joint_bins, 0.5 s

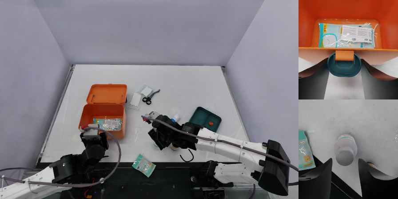R joints 59 74 51 -35 7 11, 165 -60 104, 38 39 -84, 71 -70 0, 39. L joints -62 21 15 -31 -57 -34, 186 232 107, 94 0 -33, 1 -100 2, 49. Camera -96 9 839, 56 -2 -83, -2 -100 2

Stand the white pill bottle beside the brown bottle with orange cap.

131 125 160 93 129 130 233 128 128 128 128 128 128 15
